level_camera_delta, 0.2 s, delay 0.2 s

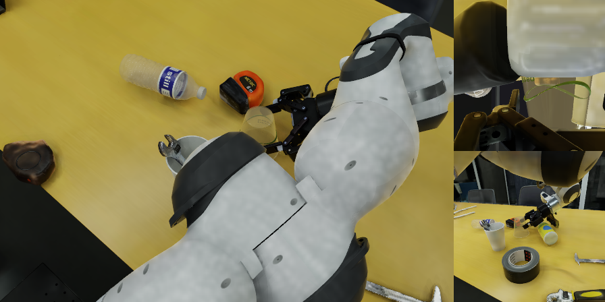R 67 740 542, -90 43 -2, 3 0 -100, 88. Camera 796, 0 83 56, 100 0 0

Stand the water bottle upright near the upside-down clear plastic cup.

R497494504502501501500
